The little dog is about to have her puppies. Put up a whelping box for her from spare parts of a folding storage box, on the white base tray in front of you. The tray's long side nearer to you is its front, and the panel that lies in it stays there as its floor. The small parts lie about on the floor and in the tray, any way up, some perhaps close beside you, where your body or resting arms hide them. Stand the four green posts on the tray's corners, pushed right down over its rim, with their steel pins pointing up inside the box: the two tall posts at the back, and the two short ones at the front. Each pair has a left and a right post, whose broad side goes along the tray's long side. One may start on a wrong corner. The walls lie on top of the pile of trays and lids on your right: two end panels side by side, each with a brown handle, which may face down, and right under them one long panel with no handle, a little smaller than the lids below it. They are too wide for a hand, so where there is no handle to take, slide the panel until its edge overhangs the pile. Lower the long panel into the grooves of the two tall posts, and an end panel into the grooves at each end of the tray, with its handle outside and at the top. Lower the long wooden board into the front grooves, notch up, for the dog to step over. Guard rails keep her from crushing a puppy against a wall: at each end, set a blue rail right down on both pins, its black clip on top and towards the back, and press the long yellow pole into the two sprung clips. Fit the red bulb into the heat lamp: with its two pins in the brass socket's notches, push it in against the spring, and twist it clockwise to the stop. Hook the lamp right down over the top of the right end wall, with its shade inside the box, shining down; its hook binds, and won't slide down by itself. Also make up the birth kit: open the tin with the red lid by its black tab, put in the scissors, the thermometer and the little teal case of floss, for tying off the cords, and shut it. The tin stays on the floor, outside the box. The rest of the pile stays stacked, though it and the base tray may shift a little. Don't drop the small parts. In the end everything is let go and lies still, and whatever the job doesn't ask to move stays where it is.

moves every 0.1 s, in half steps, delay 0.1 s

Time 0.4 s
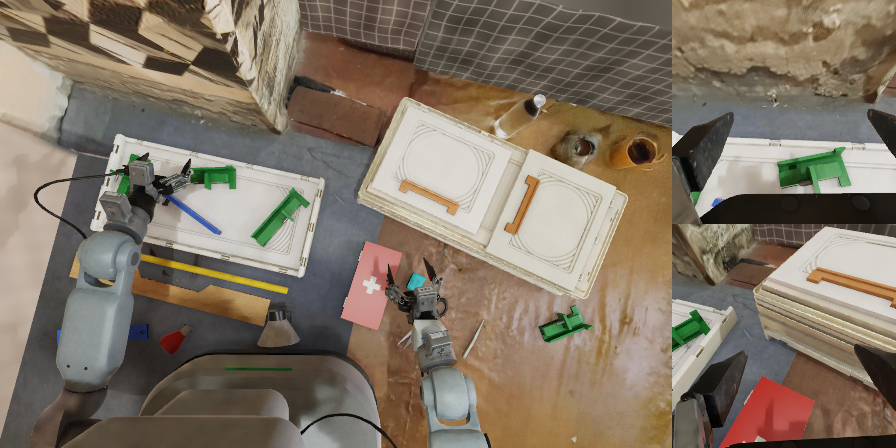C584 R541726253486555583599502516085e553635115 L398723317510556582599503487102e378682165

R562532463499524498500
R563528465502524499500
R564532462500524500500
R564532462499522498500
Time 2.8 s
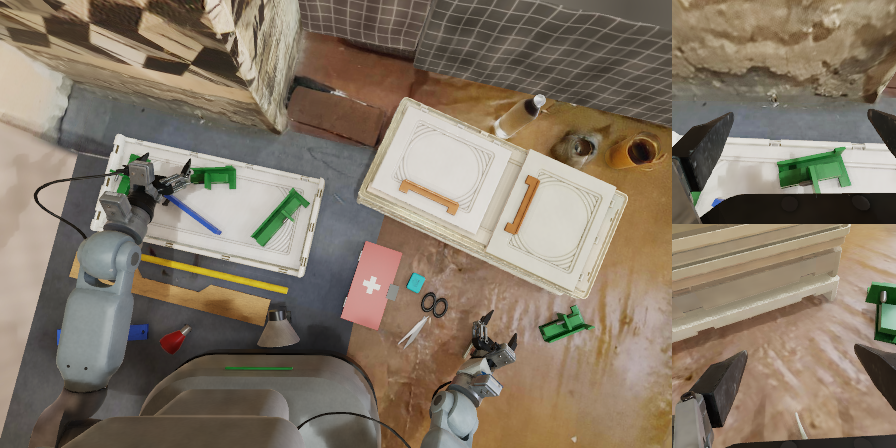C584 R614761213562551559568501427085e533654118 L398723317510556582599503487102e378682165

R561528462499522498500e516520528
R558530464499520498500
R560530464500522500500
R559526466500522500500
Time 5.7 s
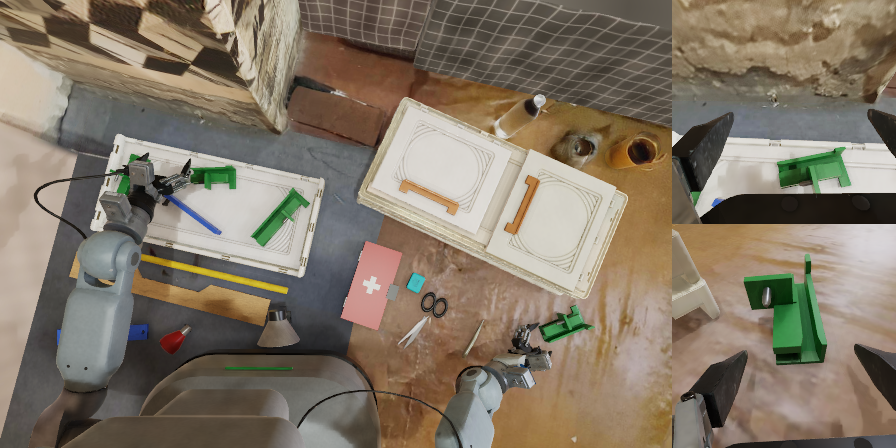C584 R649778200580550533538502407085e542670143 L398723317510556582599503487102e378682165

R518516505
R510512501
R508510502
R507510503
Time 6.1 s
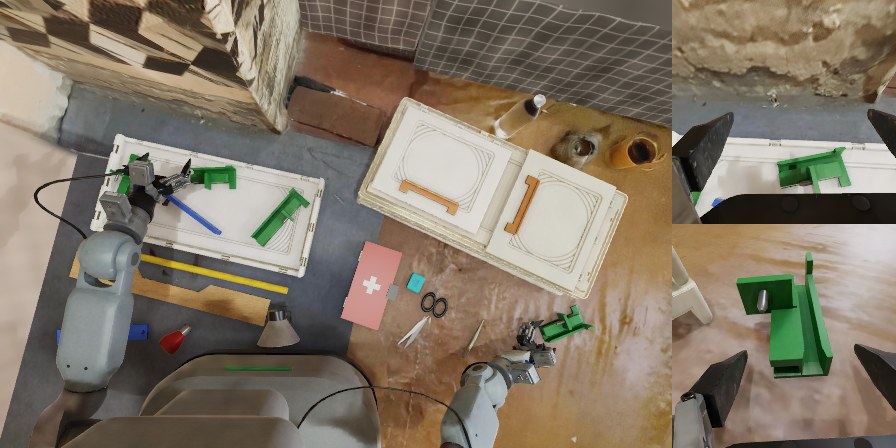C584 R653780201580550533538502407085e544671149 L398723317510556582599503487102e378682165

R511510505
R511510505
R509510503
R506508501
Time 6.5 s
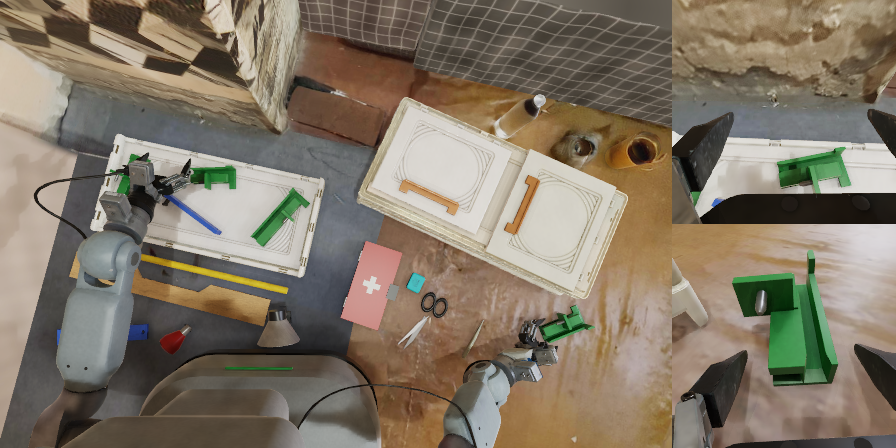C584 R655782203580550533538502407085e545672153 L398723317510556582599503487102e378682165

R501506502498500501460
R498504501498500501460
R498502501498500501460
R498502501500500500460
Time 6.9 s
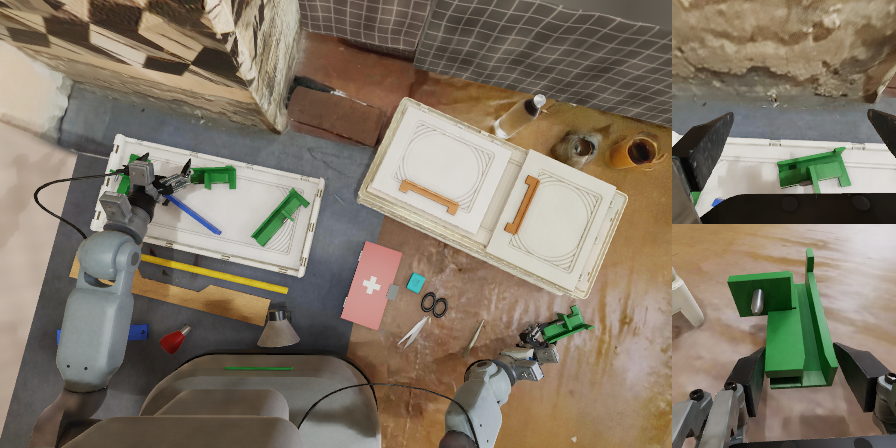C584 R656783202580551533537501407050e546672155 L398723317510556582599503487102e378682165

R497502502500500500460
R498502501500500500460
R498500501500500500460
hold
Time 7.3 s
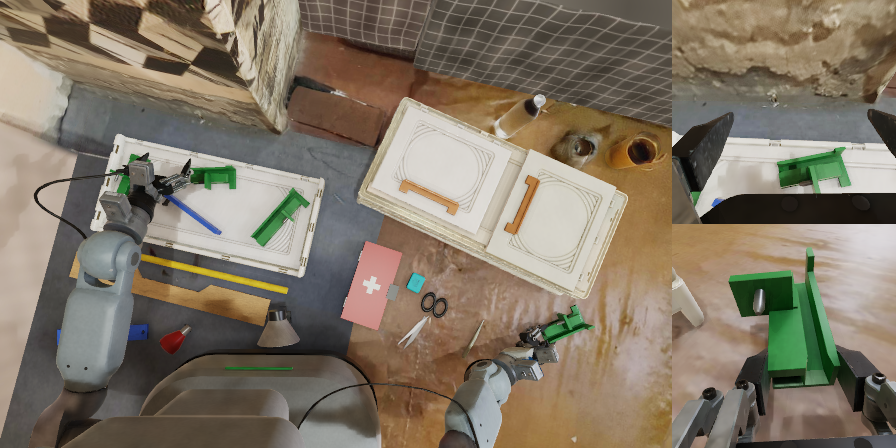C584 R656783203580550533537501407046e546672155 L398723317510556582599503487102e378682165

hold
hold
hold
R498464497
R495426496
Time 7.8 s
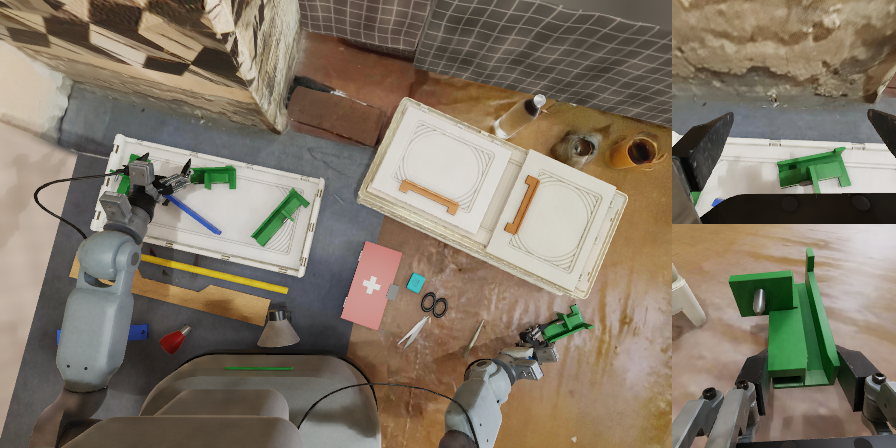C584 R656782202580551532537501407046e546671152 L398723317510556582599503487102e378682165

R476416489497496502490
R454426485494492506490
R440450475493492507490
R442462471493492507490
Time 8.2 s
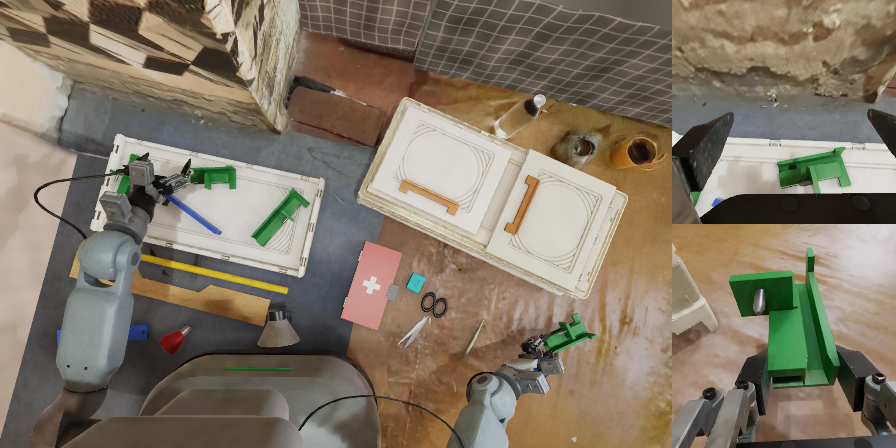C584 R649769197577555531539498408045e544662133 L398723317510556582599503487102e378682165

R442468471493492507490
R468476481496496505490
R466480482494496506490
R454474478492494506490
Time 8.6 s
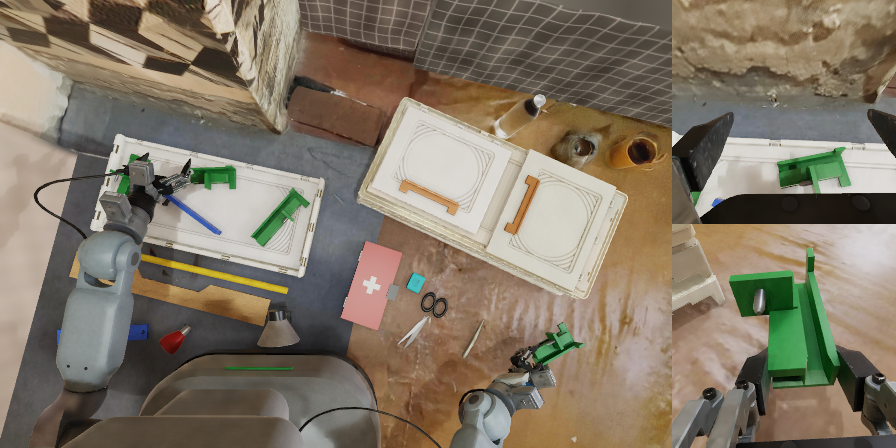C584 R639765191573561531543495410045e541653121 L398723317510556582599503487102e378682165

R442474467490492507490
R464482483496494505490
R462482487494496506490
R447478482491494508490
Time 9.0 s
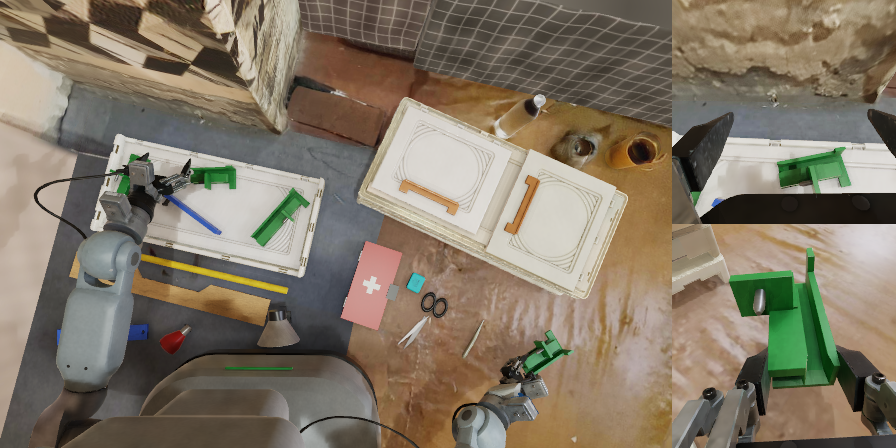C584 R629761186569566530547492412045e539645113 L398723317510556582599503487102e378682165

R437474475489492509490
R462482487493496504490
R458484492493496504490
R441482491491492508490
